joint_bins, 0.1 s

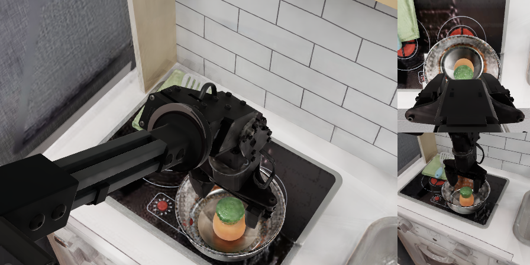R joints 0 4 30 2 51 -4, 287 0 69, 10 1 -100, 2 -100 0, 51. Camera 37 -147 582, 47 35 -81, 60 -80 0

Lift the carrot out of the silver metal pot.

128 132 130 128 122 128 255
